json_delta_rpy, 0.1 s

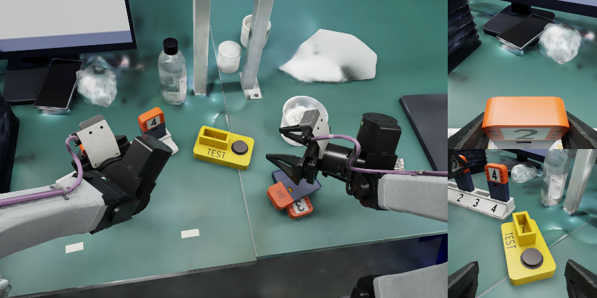R 328 -217 131, 56 78 -28, 81 -59 0, 66. L 373 146 112, 82 41 -41, 45 -89 0, 53. Camera -1 -1 707, 49 -15 -86, -16 -98 8

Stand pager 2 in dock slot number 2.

{"right": {"grip": 0.73}, "left": {"grip": 0.13}}
